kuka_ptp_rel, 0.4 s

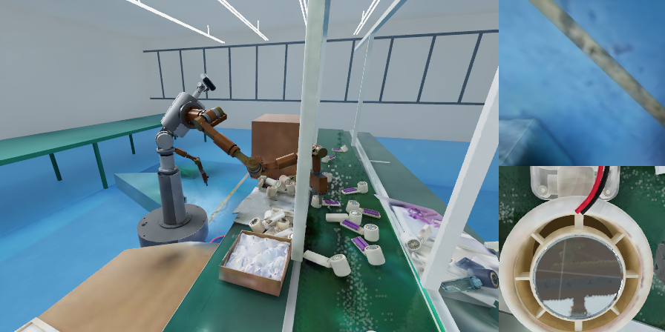R joints 153 -29 -72 -60 40 102 -2, 725 -816 35, 8 -10 -99, -30 -95 8, 72. L joints 72 97 -94 -82 8 46 -17, 382 466 -339, 22 0 -98, 3 -100 0, 84. Base. Head -52 62. Camera -56 -1624 614, 39 86 -34, 91 -41 0

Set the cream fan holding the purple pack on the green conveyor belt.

R: PTP_REL {A1 0.79, A2 2.88, A3 3.15, A4 -3.60, A5 2.27, A6 4.73, A7 0.59}
R: GRIP(71.9)
